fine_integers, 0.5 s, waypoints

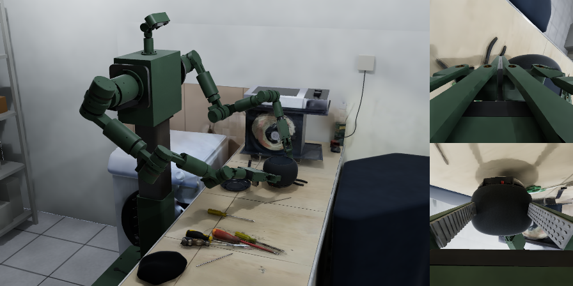R 559 90 84, 35 87 -35, -93 38 0, 85. L 622 243 95, 37 -33 -87, 27 -86 43, 0. Camera 951 -1736 920, -32 88 -34, 94 35 0
55939,9017,8442,-11230,16658,7770,8520,62196,24346,9536,26599,4867,4363,0

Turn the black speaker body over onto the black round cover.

56012,8997,9108,-11220,16644,7770,8520,62132,23998,10236,26537,4811,4335,0
